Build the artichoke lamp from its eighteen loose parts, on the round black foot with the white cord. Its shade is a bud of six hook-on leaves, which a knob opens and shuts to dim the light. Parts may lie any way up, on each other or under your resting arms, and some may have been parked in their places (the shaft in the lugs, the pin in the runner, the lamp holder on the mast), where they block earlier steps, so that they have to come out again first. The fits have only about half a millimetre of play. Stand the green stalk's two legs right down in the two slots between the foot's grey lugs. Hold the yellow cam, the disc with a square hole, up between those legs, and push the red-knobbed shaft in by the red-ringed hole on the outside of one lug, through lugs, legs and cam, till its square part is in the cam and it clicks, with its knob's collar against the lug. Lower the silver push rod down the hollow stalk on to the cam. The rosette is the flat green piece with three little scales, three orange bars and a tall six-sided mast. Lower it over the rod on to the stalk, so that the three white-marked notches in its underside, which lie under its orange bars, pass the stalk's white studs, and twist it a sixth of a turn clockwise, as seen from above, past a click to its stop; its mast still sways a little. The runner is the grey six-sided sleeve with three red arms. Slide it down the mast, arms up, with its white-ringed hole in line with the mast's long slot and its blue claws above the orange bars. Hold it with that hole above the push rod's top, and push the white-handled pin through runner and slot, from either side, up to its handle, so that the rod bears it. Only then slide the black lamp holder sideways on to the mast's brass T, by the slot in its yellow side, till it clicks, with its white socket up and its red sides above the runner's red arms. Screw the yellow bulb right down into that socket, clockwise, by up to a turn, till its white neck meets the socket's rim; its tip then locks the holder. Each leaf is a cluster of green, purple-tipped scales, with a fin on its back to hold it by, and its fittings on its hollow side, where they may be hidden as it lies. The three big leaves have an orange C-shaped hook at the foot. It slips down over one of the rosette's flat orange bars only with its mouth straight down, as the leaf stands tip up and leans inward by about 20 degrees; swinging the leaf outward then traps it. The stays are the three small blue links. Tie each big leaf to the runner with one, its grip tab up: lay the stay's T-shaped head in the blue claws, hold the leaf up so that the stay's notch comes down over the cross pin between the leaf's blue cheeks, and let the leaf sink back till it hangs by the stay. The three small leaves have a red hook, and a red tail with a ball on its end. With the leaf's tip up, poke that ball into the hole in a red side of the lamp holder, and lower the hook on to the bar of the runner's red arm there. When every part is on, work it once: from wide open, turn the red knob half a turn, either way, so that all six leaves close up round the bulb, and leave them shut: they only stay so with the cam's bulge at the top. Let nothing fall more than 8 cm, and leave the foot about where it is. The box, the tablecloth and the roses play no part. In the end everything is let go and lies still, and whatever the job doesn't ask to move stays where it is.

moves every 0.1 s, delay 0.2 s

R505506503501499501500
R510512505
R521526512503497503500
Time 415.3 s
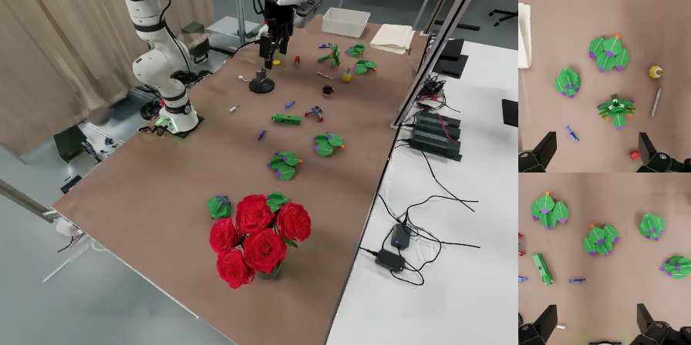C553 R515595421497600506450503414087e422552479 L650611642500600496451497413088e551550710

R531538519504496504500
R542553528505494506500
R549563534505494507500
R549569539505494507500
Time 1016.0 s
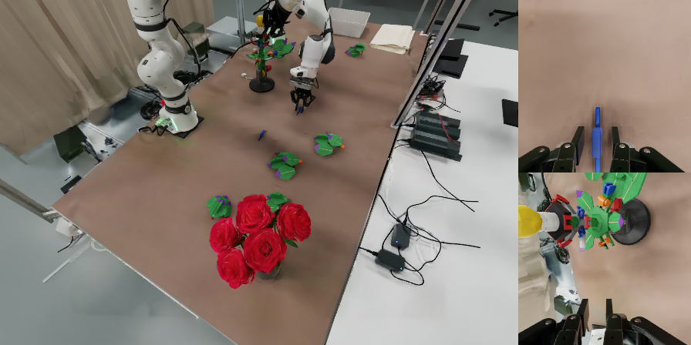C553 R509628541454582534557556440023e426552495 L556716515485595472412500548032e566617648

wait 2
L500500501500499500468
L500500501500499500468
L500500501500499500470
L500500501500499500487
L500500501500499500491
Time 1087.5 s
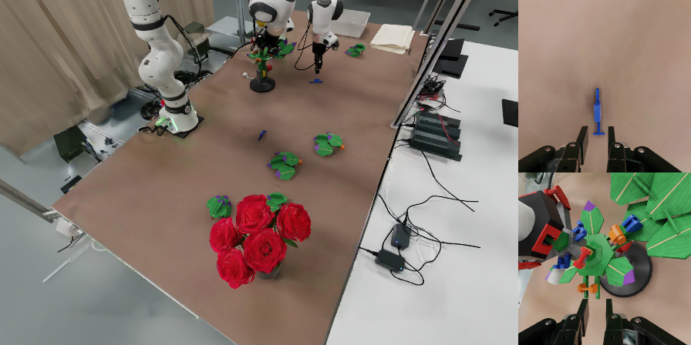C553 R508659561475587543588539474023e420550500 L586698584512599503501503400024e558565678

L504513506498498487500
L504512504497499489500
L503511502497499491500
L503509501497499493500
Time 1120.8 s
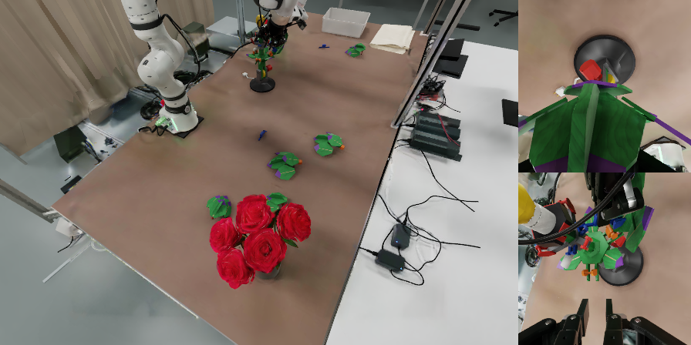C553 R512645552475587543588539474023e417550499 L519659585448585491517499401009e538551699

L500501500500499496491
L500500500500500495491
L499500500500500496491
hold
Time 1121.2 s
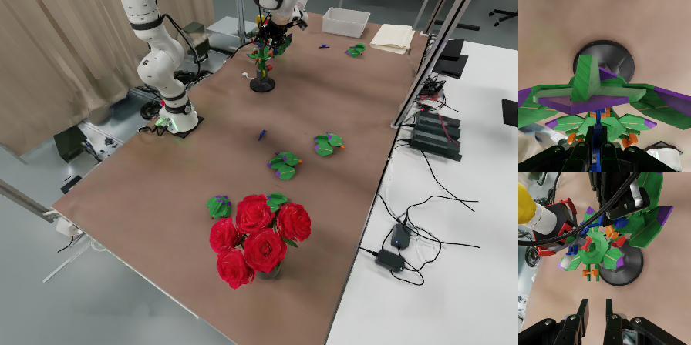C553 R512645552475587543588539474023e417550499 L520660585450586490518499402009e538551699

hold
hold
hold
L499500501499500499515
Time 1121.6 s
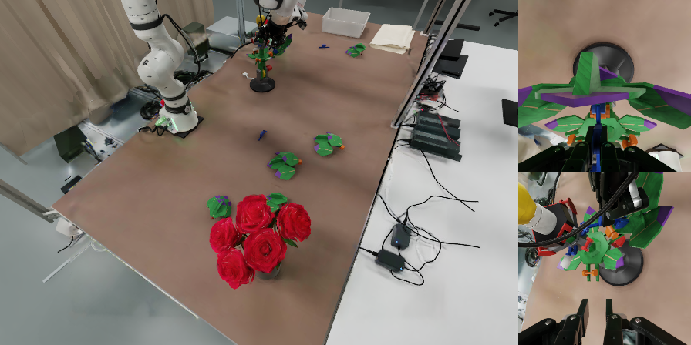C553 R512645552475587543588539474023e417550499 L520660585452587490518499402009e538551699

L499500501500500499515
L499500501500500499515
L500499500500500500505
L501497499
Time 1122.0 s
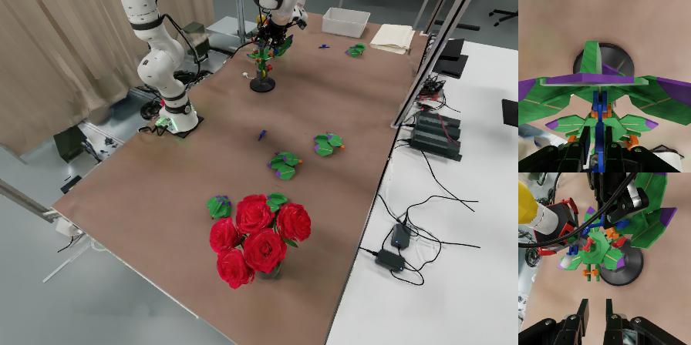C553 R512645552475587543588539474023e417550499 L520661585452587491518499402024e537551700

L502497498
L502496498
L502496498
L502496498
L502496498
L502496498
L502496498
L502496498
L502497498
L502497498
L502498498
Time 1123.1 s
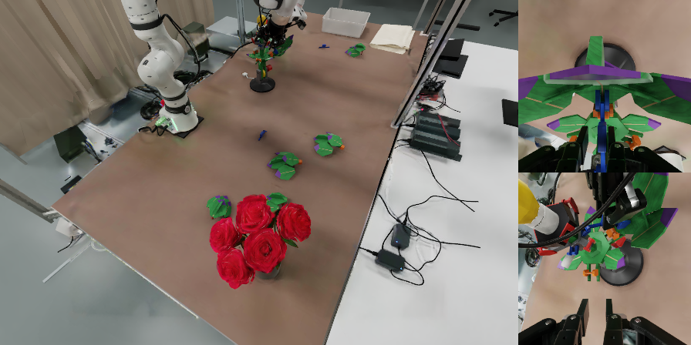C553 R512645552475587543588539474023e417550499 L520660585453588491518499402024e537551700

L501499499
L501499499
L501499499
L501499499
L501499499
L501499499
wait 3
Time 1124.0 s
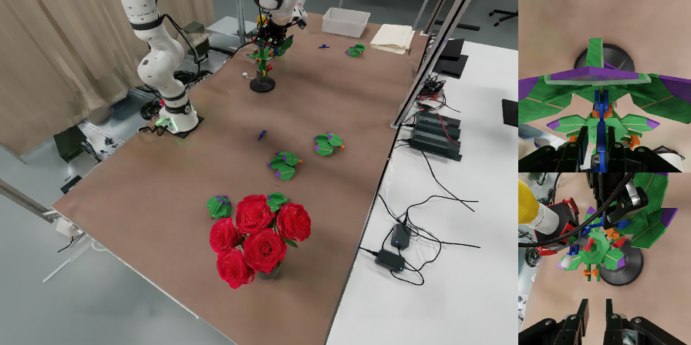C553 R512645552475587543588539474023e417550499 L520660585453588490518499402024e537551700

L501494499
L504489500
L506485501
L507482504
L508481505
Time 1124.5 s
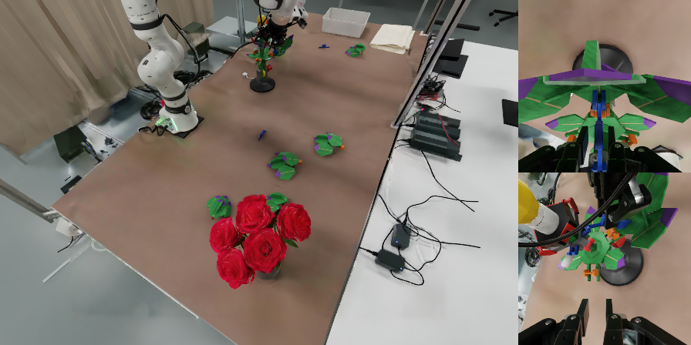C553 R512645552475587543588539474023e417550499 L521659585453588490519498402024e537551700

L508482505
L507482505
L507483505
L504488504
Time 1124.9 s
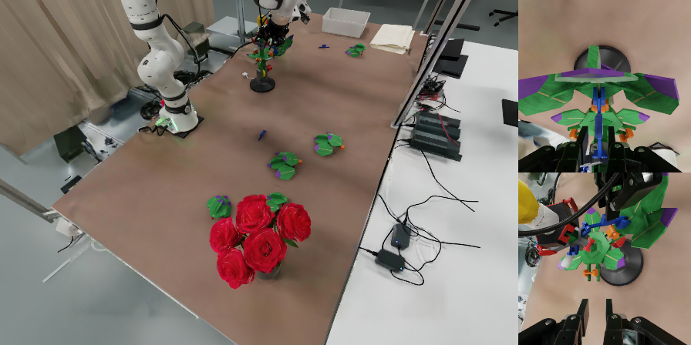C553 R512645552475587543588539474023e417550499 L525653585453588489519498402024e536550702

L502493504
L500497503
L499499503
L499500503
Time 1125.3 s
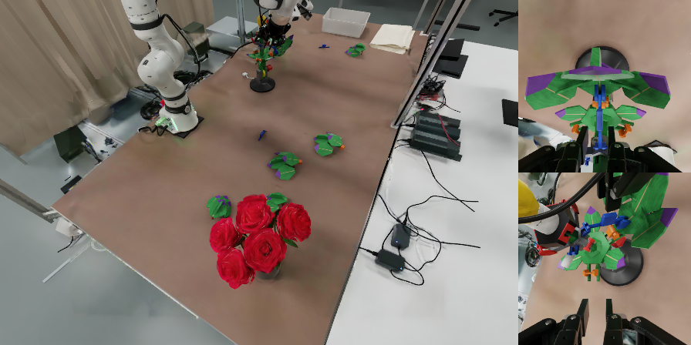C553 R512645552475587543588539474023e417550499 L526650586453588489519498402024e535550704

L499500503
L499500503
L499500503
L499500503
L499500502
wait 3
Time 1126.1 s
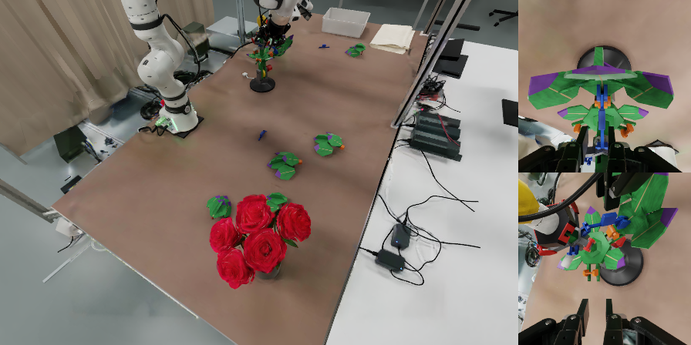C553 R512645552475587543588539474023e417550499 L525650586453587490519499402024e535550704

hold
R505504494499504500500
R510508489497507501500
R522517476493515502500
R532524465489522502500
R544535451484529503500
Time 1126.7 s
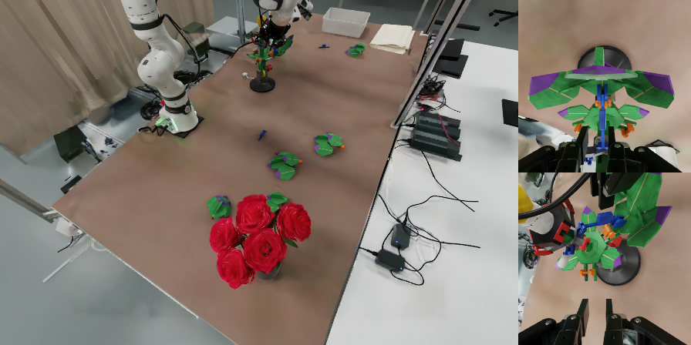C553 R515646550477587543587538468023e418550499 L525650586452587490518499402024e535550704

R552544442482534504500
R556550437482537504500
R557554435482538503500
R555554433483539502500
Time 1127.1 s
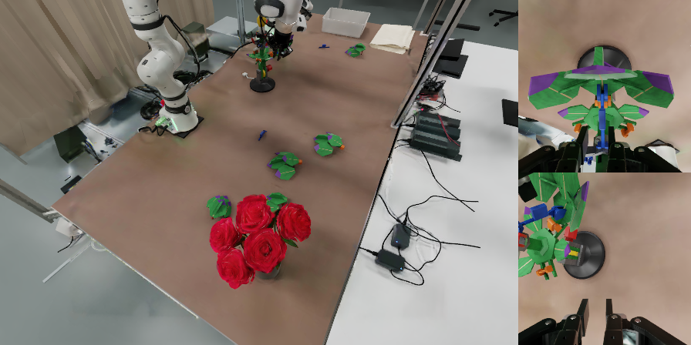C553 R527655534490594534570531435023e422551496 L525650586452587490518499402024e535550704

R554553433483539500500
R553551432483539498500
R552550432484539496500
R551550432484540494507
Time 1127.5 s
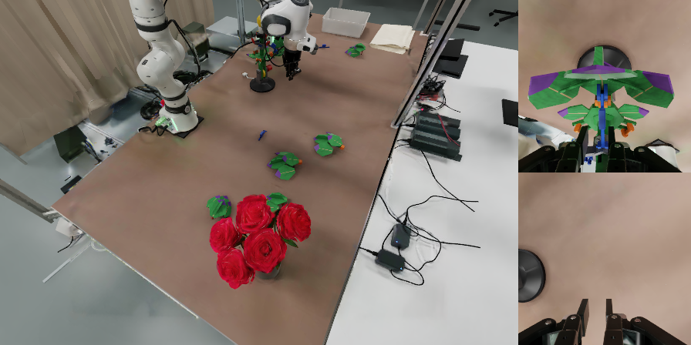C553 R542669511503598518536516408023e431554492 L525650586452587490518499402024e535550704

R551550432485540492507
R550548433486539488507
R550547433486538486500
R547543438488535484500
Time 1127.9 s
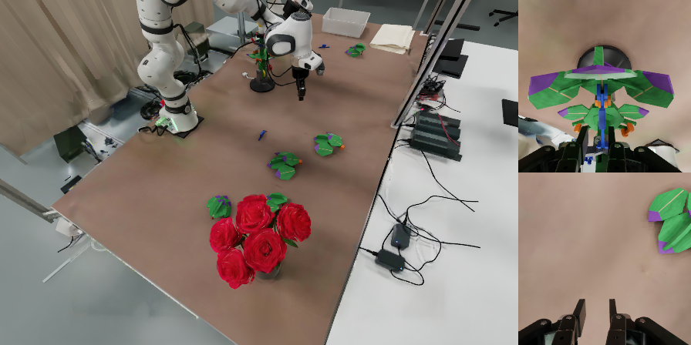C553 R554682488516599499494500400030e440559488 L525650586452587490518499402024e535550704

R545539443489533483500
R540533454492527483500
R536528463493522483500
R530523473495516486500
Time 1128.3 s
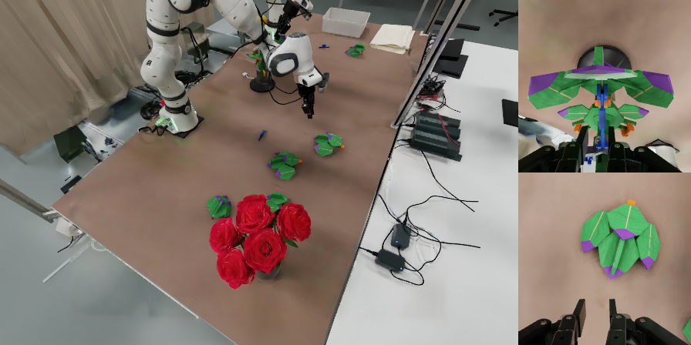C553 R565691469530593480457495410030e449564489 L525650586452587490518499402024e535550704

R526519480495513488500
R521516487496508491500
R518514491496505493500
R514512495496502496500
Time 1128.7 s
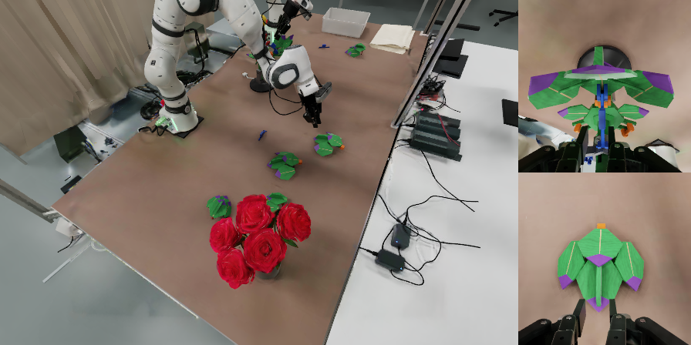C553 R570695461539588472442500419030e455569492 L525650586452587490518499402024e535550704

R511511497496500498500
R510510499496499500500
R509510500497499500500
R509510500497499501500
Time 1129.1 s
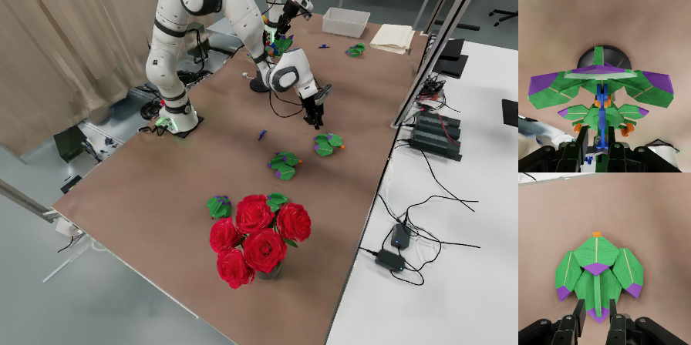C553 R572695460541586471439502421030e456570494 L525650586452587490518499402024e535550704

R508511500497499501500
R508511500497499501500
R507511500497499501500
R507511500497499501500
R507512500497499501500
R507512500497499501500
R507511500497499501500
R507512500497499501500
R507512500497499501500
R507512500497499501500
R507512500497498501500
R507512500497498501500
R507510500497499501500
R506508500497499501500
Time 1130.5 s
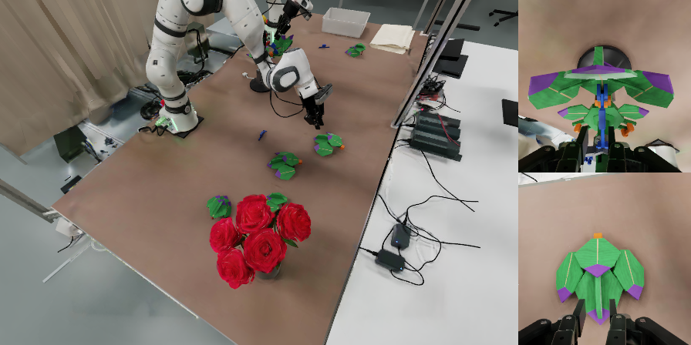C553 R572696460541586471439502420031e457571494 L525650586452587490518499402024e535550704

R506507500497499500500
R505507500
R505507500
R505506500
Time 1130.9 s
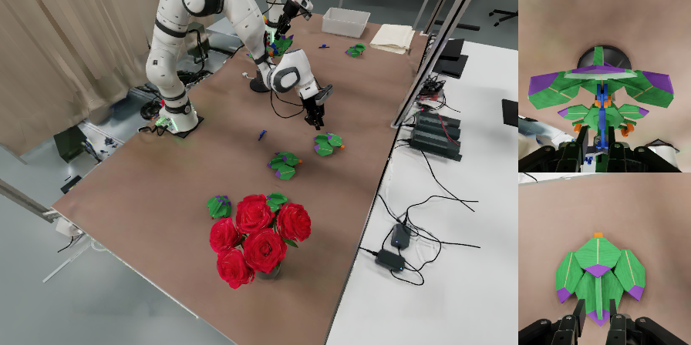C553 R573696460541586471439502421031e457571494 L525650586452587490518499402024e535550704

R505506500
R505506500
R504505500
R504504499
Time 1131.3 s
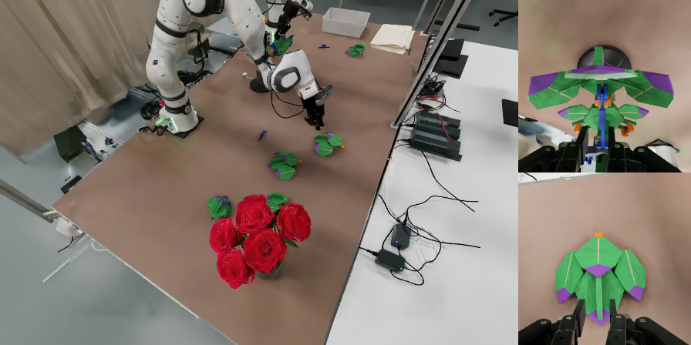C553 R573697460541586470440501420031e458572495 L525650586452587490518499402024e535550704

R503504499
R503503499
R503503499
R503503500
R503504500
R503504500
R503504500
R503504500
R503504500
R503503500
R503502500
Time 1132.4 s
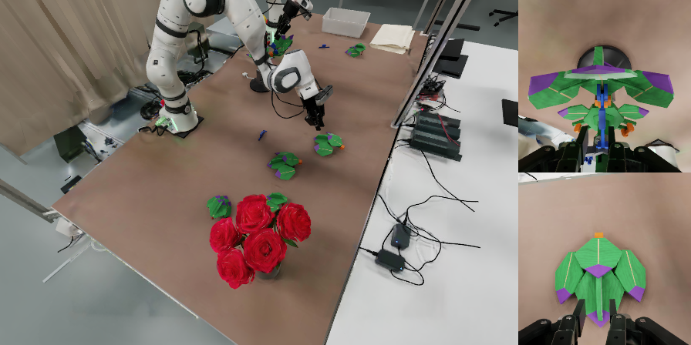C553 R573697460541586469440500420031e458572495 L525650586452587490518499402024e535550704

R502501499
hold
hold
hold
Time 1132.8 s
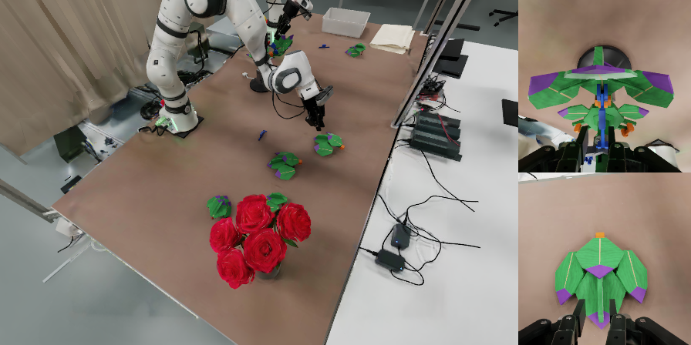C553 R574698460541586469440500420031e459573495 L525650586452587490518499402024e535550704

hold
R503506497
R506513495
R509519493
R511522491
R510519492
R510516492
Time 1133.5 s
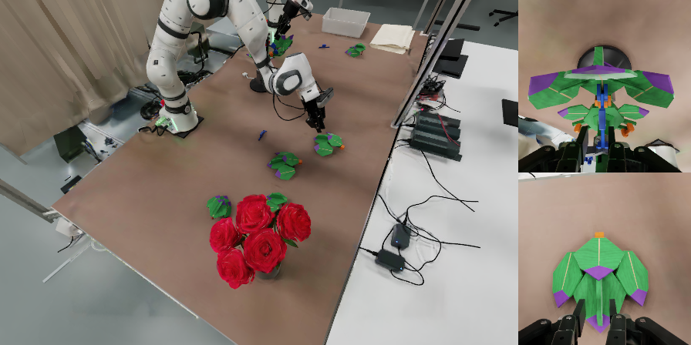C553 R575701459541586468440499420031e461576495 L525650586452587490518499402024e535550704

R509512494
R508510495
R505506497
R505506498
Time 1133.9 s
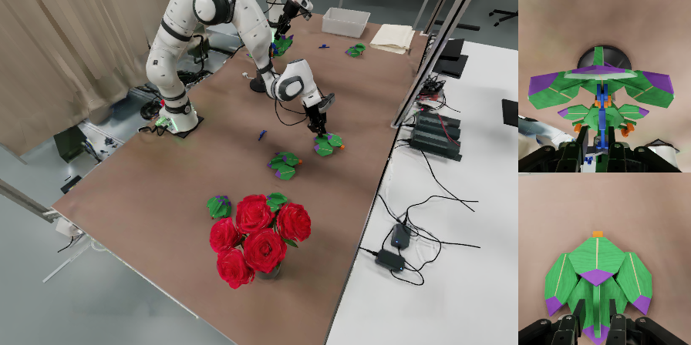C553 R577706456541585468441498420031e465580495 L525650586452587490518499402024e535550704

R504507498
R505508498
R505509498
R504507499
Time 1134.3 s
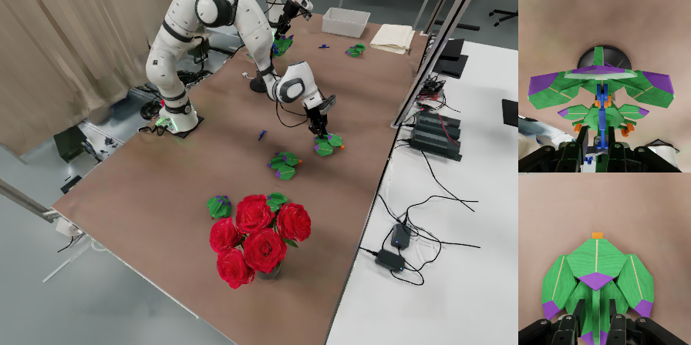C553 R578707456541585468441498419031e466581495 L525650586452587490518499402024e535550704

R503505500
R502503501
R501501501
hold
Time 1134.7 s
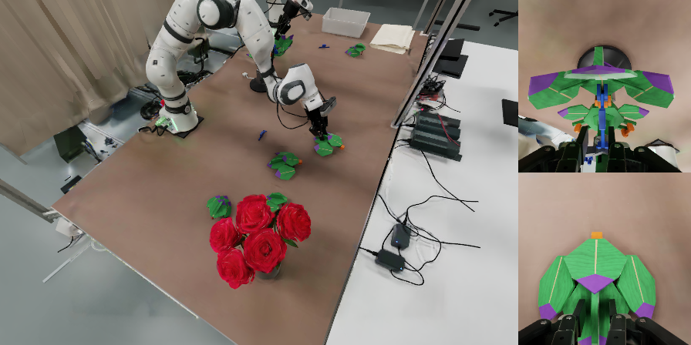C553 R579709455541585468441498419031e467583494 L525650586452587490518499402024e535550704

R500500501502501500470
R500500501501501500470
R500500502501501500471
R500500502501501500488
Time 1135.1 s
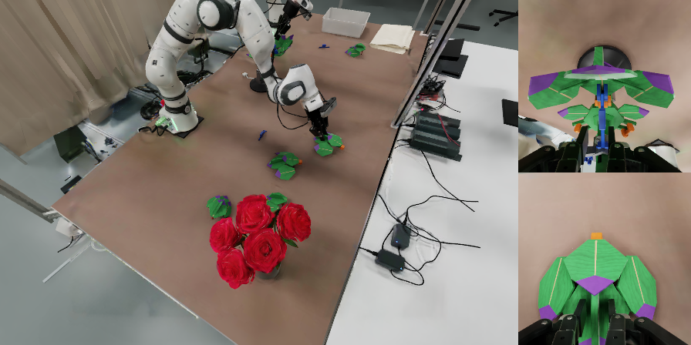C553 R580709455542585468440499420010e467583493 L525650586452587490518499402024e535550704

R499501502501501500492
R499501502501501500492
R499501502501500500492
R499501502
R499501502
R499501502
R499501502
R499501502
R499501502
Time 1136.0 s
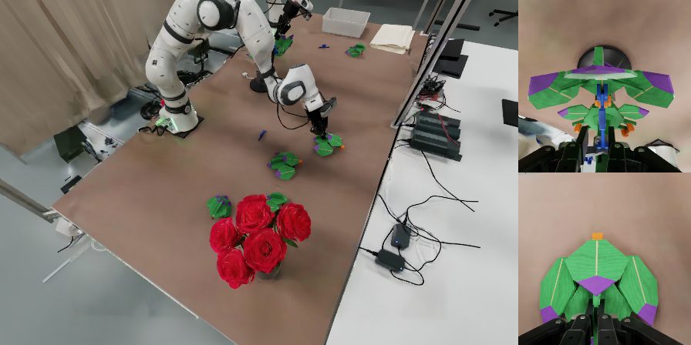C553 R580709455542585468440500420008e467583493 L525650586452587490518499402024e535550704

R499501502
R498501502
R498501501
hold
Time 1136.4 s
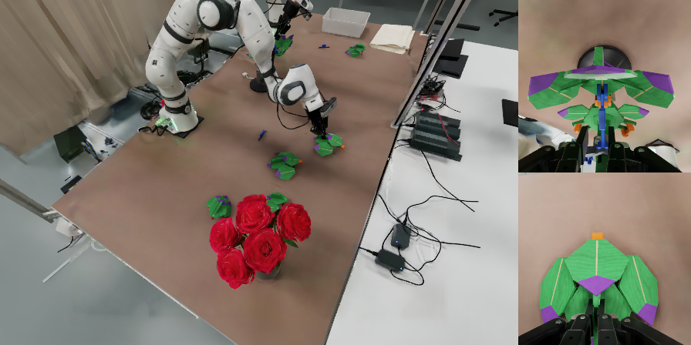C553 R580709455542585469440500420008e467583494 L525650586452587490518499402024e535550704

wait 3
R498500500
R498500500
R498500500
R498500500
R498492499 L499496501501497502500
R498484499 L498493502503494505500
R494468490 L496483504508488511500
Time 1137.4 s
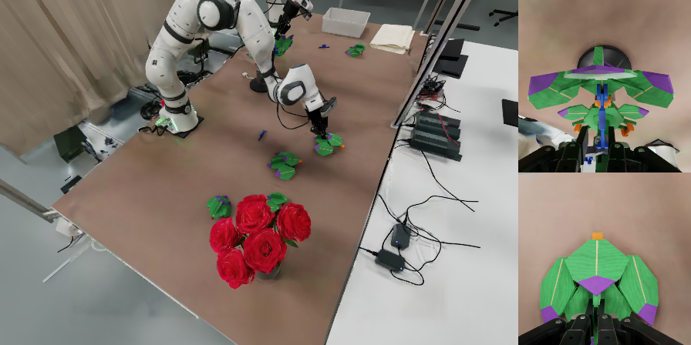C553 R580709455542585469440500420008e467583493 L525650586452587490518499402024e535550704

R490452481501501501492 L495474506513483516500
R479438461501502501492 L494468507518478521500
R467430446501503502492 L493465506521475525500
R456428437501503502492 L493474504522476526500
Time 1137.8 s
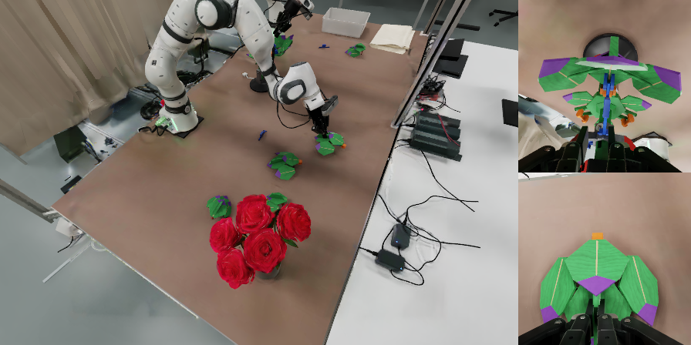C553 R580702451542585470441501420008e463579490 L523644587441580491531512406024e536550704

R448430437501503502492 L493484502522478525500
R442434442 L494498500521481523500
R439437448 L494508498519483521500
R436439453 L496512497517486518500
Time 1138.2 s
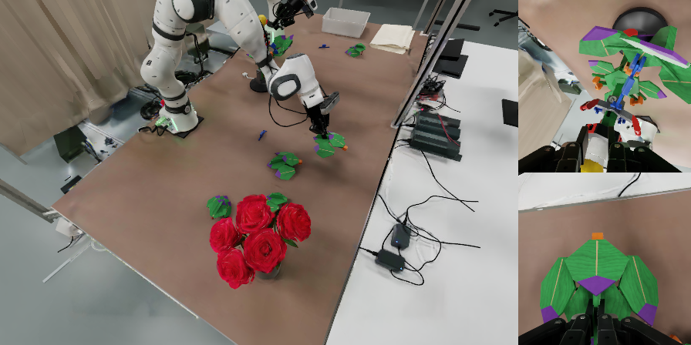C553 R570683430542585469438501421008e451568480 L522637589424565490545540420024e540550702

R433440456500499502492 L497513498515488515500
R438441484499491505492 L497510500513491512500
R443442512497483509492 L497506502510492509500
R463454552496476512492 L497503503507495505500
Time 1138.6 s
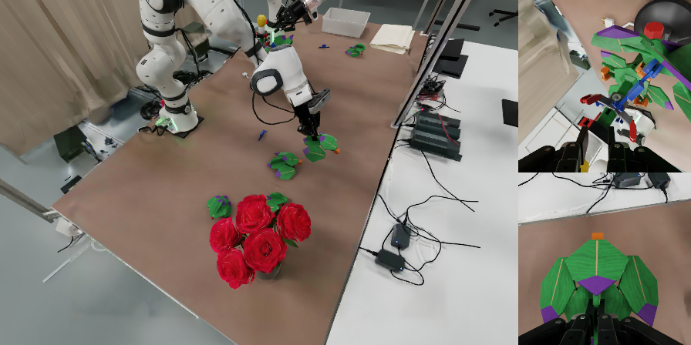C553 R553668413541586470440501420008e435558478 L521641587416553488545557432024e545552698

R480465580496472514492 L497500504505497503500
R492478595496471514492 L497500505504498501500
R497486597495471515492 L497499505504498501500
R495489594494471515492 L498500505504498501500
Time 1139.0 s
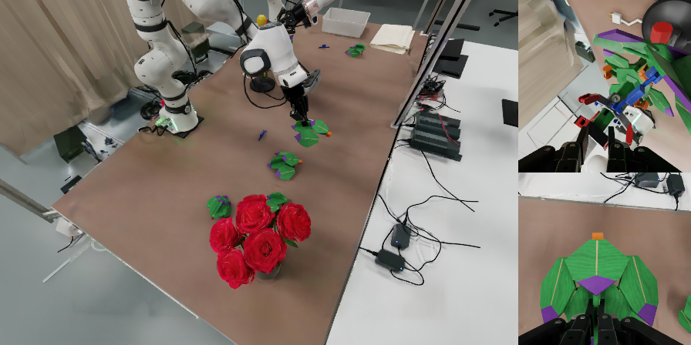C553 R547657432538590477465491407008e423552484 L521642586414550488545561435024e547553697

R493489589493472514492 L498500505504498501500
R487485585491471514492 L498500505503498501500
R483482582490471514492 L498500505503498501500
R477479579488470514492 L498500505503498500500
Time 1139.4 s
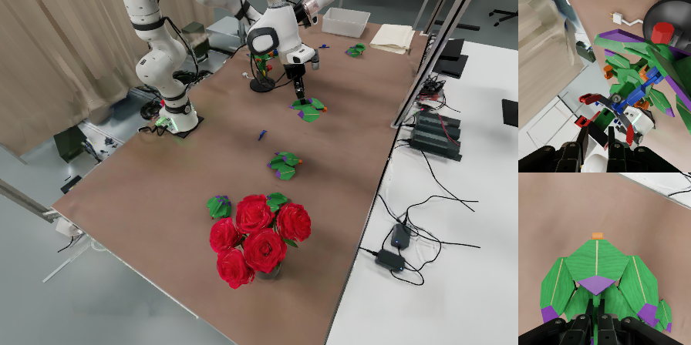C553 R548658463530594485499485401008e420550490 L521641586414550488545562435024e547553697

R474476577486470513492 L498500505503498500500
R469474573484469513492 L498500505503498500500
R466472570483468512492 L498500505503498500500
R461469565481468512492 L498500505503498500500
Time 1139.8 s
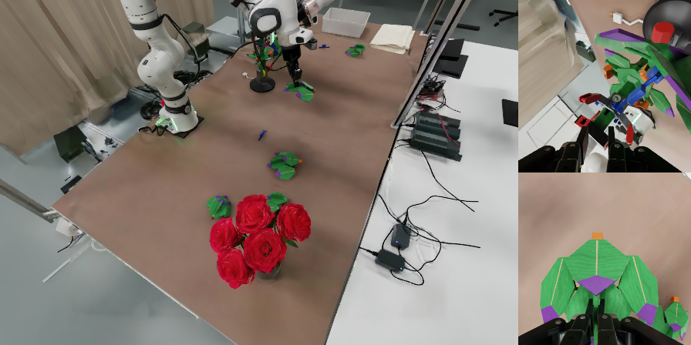C553 R541656493521597486535479408008e416549496 L521641586414550488545562435024e547553697

R458467562480467511492 L498500505503498500500
R453464557479467510492 L498500505
R450461554478467510492 L498500504
R446457547476466509492 L499499504
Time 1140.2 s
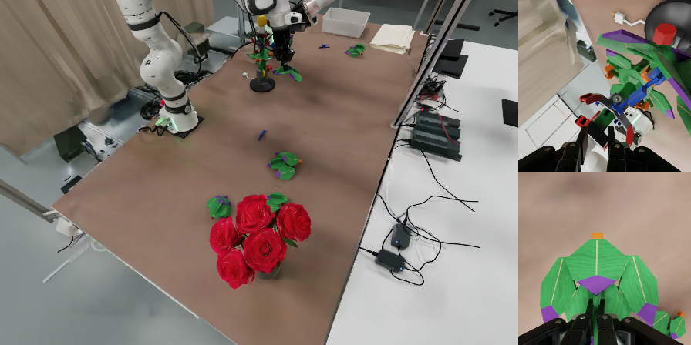C553 R528652519513597479568476431008e409549501 L521642587414549488545564437024e547553697

R444454543475466507492 L499499504
R442450537474466506492 L499499504
R440447532474466505492 L499499504
R438442525473467503492 L499499504
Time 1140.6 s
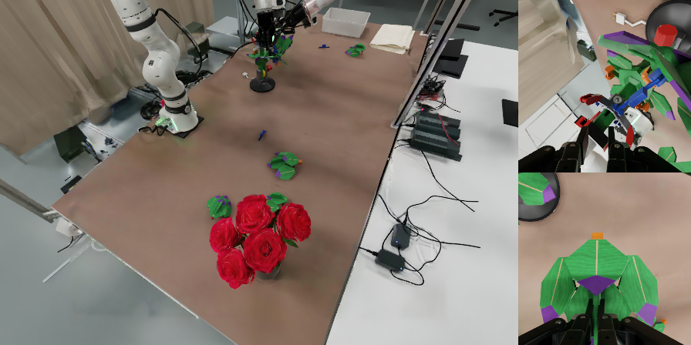C553 R509644539511593465592477468008e400549505 L521642587414549488545564438024e547553697

R438438520472467501492 L499499503
R437433513472468499492 L499499503
R437430509472469498492
R437426502472470496492
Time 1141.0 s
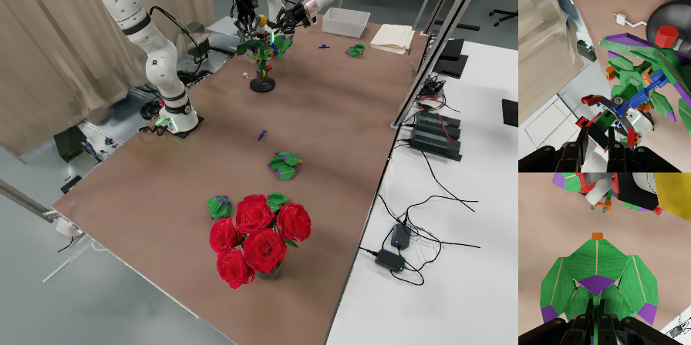C553 R487633551519584450598484510008e388550505 L521642587414550488546564438024e546553697

R438423498472471494492
R439420497472472492492
R441418498472473491492
R467436520477478490492
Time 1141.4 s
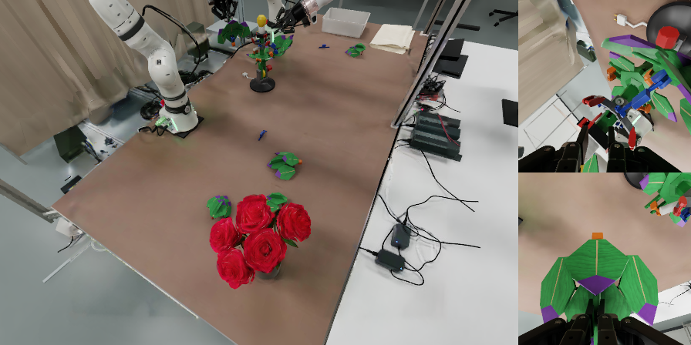C553 R464617556536570439589495546008e375552502 L521641588414550488546564438024e546552698

R493455543482482491492
R526485557489491492492
R549508563495498495492
R561524560499503498492
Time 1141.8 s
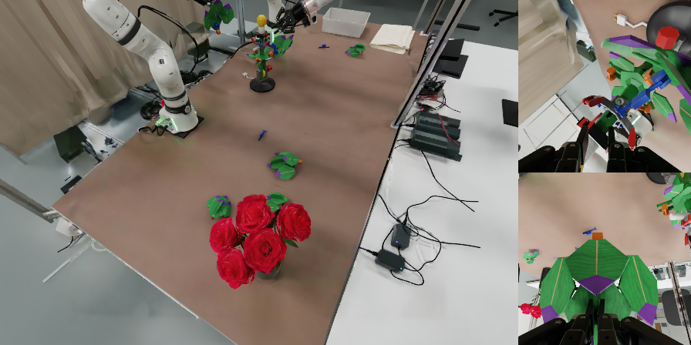C553 R453605566556554437574502568008e374553502 L521641588414550488546564438024e546552698

R554523547503506500492
R552528547505506500492
R540519537506506499492
R540528541505505497492
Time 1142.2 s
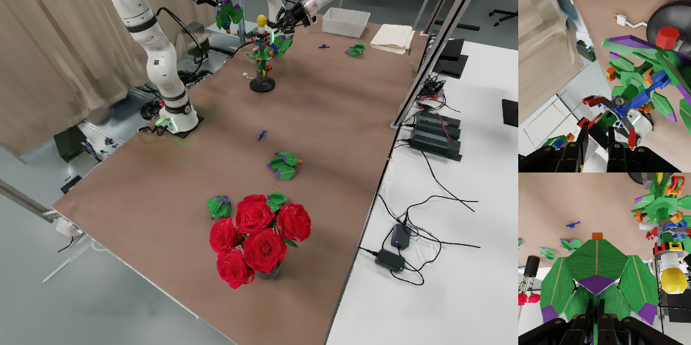C553 R468616581556551435573506568008e403552515 L521641588414550488546564438024e546552698

R542535545504504495492
R545538543502504493492
R546541540502505493492
R544537531501506492492
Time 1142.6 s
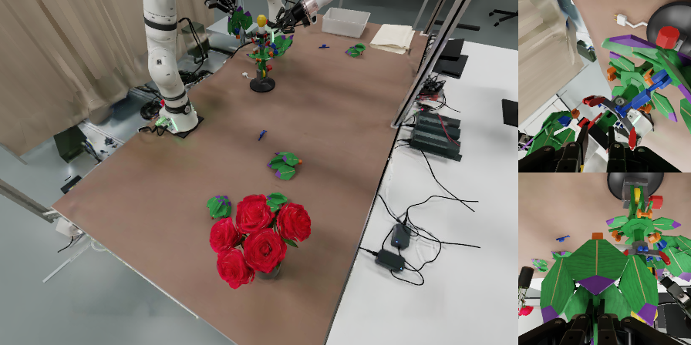C553 R478629592555554437572507569008e428560525 L521641588414550488546564438024e546552698

R543532524501506492492
R539514508502505491492
R536500495502505491492
R531488489502504490492
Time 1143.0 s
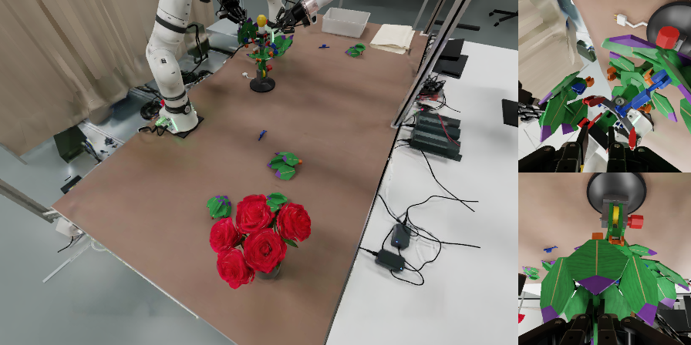C553 R486643598553554435574509567008e438568532 L521641588414550488546564438024e546552698

R529482488503503490492
R524482492503501490492
R520481495502500490492
R516480496502500490492
